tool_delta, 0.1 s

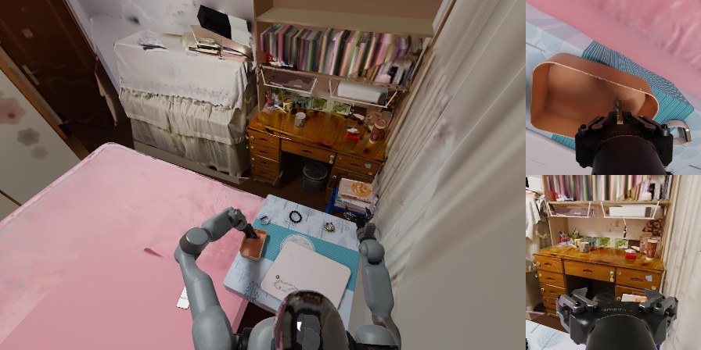R 476 1051 688, 11 24 96, 99 0 -11, 102. L -84 1314 639, 41 91 3, -9 0 100, 11. Camera 1332, -2 75 66, 100 3 0

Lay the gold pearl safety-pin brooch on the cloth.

R500500500500500500500 L487501470500500500489
